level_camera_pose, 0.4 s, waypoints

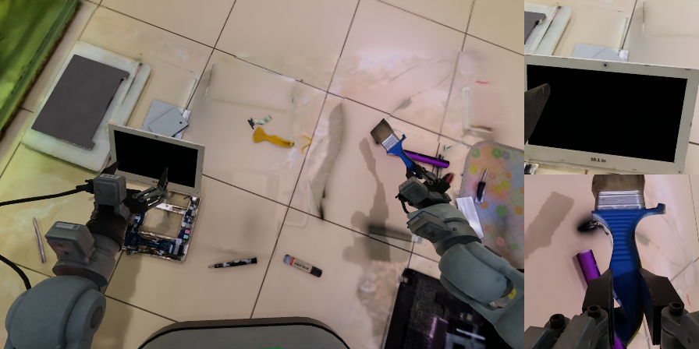R 433 630 134, 13 62 77, 39 -75 54, 18. L -216 560 113, 9 58 81, 99 0 -11, 101. Camera 793, 7 98 17, 100 -7 0
R608658284513562577539425554018 L446640278509558581599500489101

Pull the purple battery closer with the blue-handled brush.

R597670277512556582589457517000
